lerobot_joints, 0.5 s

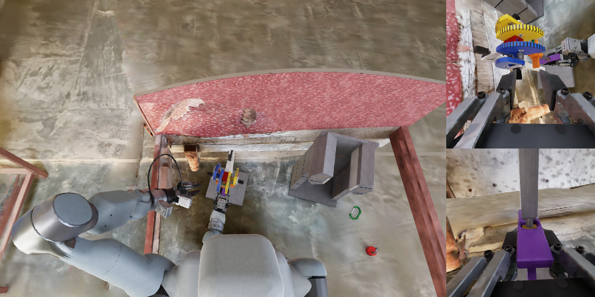R joints -59 90 -35 64 7 24 75, 441 7 192, 97 -24 -9, -24 -97 1, 22. L joints 87 59 -13 -134 -28 -24 -22, 351 127 465, 38 -66 -65, -72 24 -66, 30. Camera 53 30 1549, 40 -1 -91, -1 -100 0
{"right_j1.pos": -59.3, "right_j2.pos": 89.5, "right_j3.pos": -34.7, "right_j4.pos": 64.0, "right_j5.pos": 6.8, "right_j6.pos": 23.6, "right_j7.pos": 75.2, "right_grip.pos": 22, "left_j1.pos": 87.0, "left_j2.pos": 58.9, "left_j3.pos": -12.6, "left_j4.pos": -134.4, "left_j5.pos": -28.1, "left_j6.pos": -24.1, "left_j7.pos": -21.8, "left_grip.pos": 30}

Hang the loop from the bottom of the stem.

{"right_j1.pos": -60.8, "right_j2.pos": 89.0, "right_j3.pos": -33.0, "right_j4.pos": 67.5, "right_j5.pos": 5.4, "right_j6.pos": 21.2, "right_j7.pos": 74.4, "right_grip.pos": 0, "left_j1.pos": 87.0, "left_j2.pos": 58.9, "left_j3.pos": -12.6, "left_j4.pos": -134.4, "left_j5.pos": -28.1, "left_j6.pos": -24.1, "left_j7.pos": -21.8, "left_grip.pos": 30}
